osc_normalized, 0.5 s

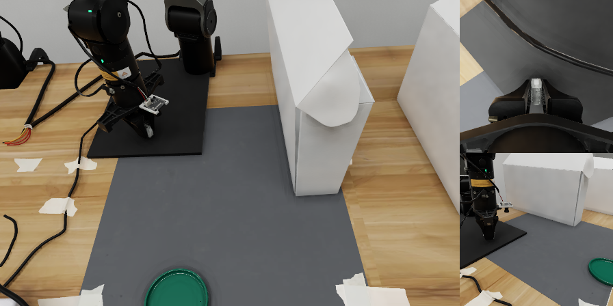R 224 -83 28, -1 0 -100, -86 51 1, 12. Camera 636 122 446, -64 -8 -77, -2 100 -8

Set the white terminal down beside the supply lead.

[-0.008, 0.004, -0.022, 0.000, 0.000, 0.000, 0.85]
